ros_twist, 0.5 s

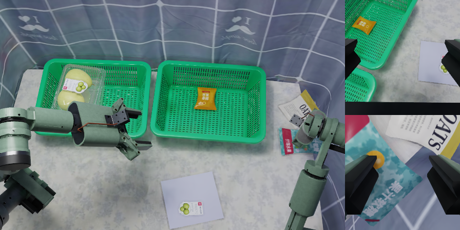R 520 -441 34, 37 -25 -89, 74 -51 45, 48. L 395 42 284, 24 -67 -70, -94 -34 0, 74. Camera 17 -39 1180, 42 1 -91, 3 -100 0

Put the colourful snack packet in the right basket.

right_twist: {linear: {x: -0.017, y: 0.021, z: 0.000}, angular: {x: 0.00, y: 0.00, z: 0.63}}
right_gripper: {position: 0.050}
left_twist: {linear: {x: 0.000, y: 0.000, z: 0.000}, angular: {x: 0.00, y: 0.00, z: 0.00}}
left_gripper: {position: 0.075}
